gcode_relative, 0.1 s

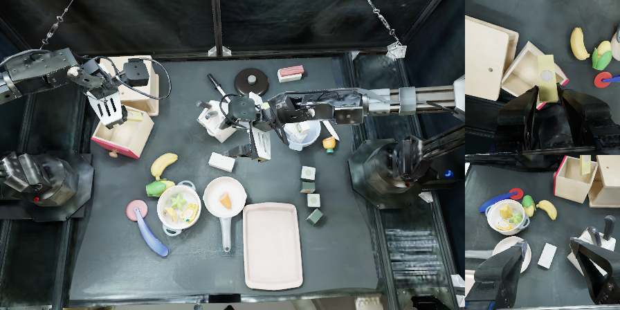R 45 -14 204, -4 78 -62, 100 6 2, 59. L 134 245 182, 3 -12 -99, -93 -37 1, 24. Camera -236 -19 891, 33 -2 -94, -4 -100 0

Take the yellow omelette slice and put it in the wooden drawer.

T1 G91 G1 X-0.7 Y0.0 Z0.3 A0.0 B0.0 C0.0 S60.2
T2 G91 G1 X0.4 Y0.7 Z0.3 A0.2 B0.2 C0.2 S10.9
